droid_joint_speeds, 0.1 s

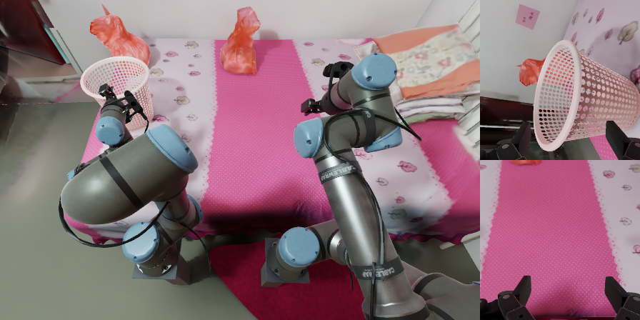R joints -73 -53 -111 -78 83 16, 371 -311 969, 50 1 -87, -2 -100 -2, 88. L joints -46 -83 -139 19 68 82, 525 435 864, 88 30 -37, -24 -39 -89, 88. Camera -195 -45 1527, 56 -1 -83, 2 -100 3

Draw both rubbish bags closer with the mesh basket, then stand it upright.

[0.00, 0.00, 0.00, 0.00, 0.00, 0.00, 0.00, 0.04, -0.53, 0.00, 0.93, -0.06, 0.13, 0.00]
